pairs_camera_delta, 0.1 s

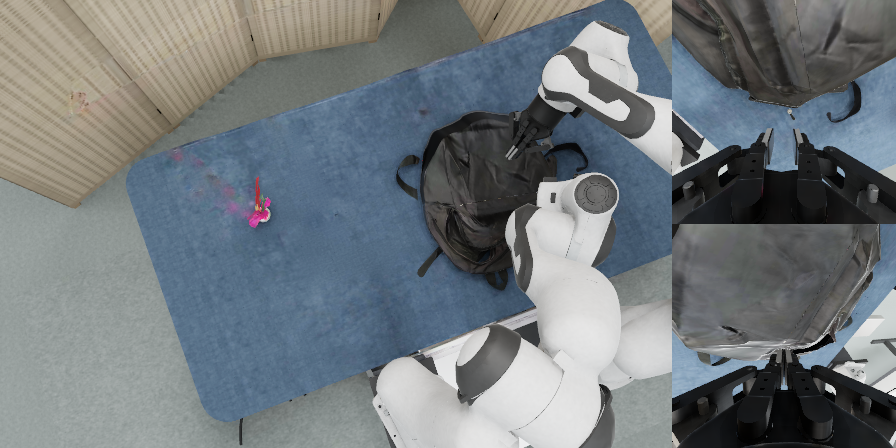R 419 -170 1243, -34 63 70, 56 73 -39, 1. L 554 -44 1229, 31 2 95, 9 -100 0, 21. Camera 1383, 0 -16 -99

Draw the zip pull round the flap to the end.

R: position x=+0 y=+0 z=+0 grip=+40 | L: position x=+0 y=+0 z=+0 rotation rx=+0.1 ry=+0.0 rz=+0.0 grip=+4
